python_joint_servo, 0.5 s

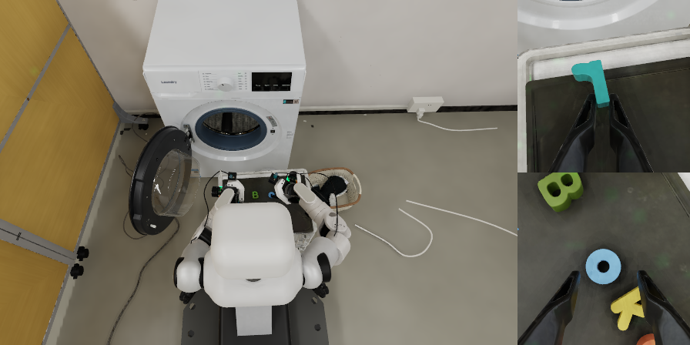R joints -38 -39 62 17 57 27 42, 351 -101 503, 27 53 -81, 89 -46 0, 35. L joints -29 2 -35 39 -26 20 33, 398 65 499, 80 -10 -60, -12 -99 1, 7. Camera -132 -11 1608, 46 -2 -89, -3 -100 1
right.servo_j([-0.667, -0.686, 1.088, 0.302, 0.996, 0.469, 0.726])
right.gripper.move(0.035)
left.servo_j([-0.513, 0.030, -0.604, 0.672, -0.450, 0.357, 0.574])
left.gripper.move(0.007)

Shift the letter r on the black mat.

left.servo_j([-0.448, 0.184, -0.690, 0.501, -0.525, 0.206, 0.580])
left.gripper.move(0.001)
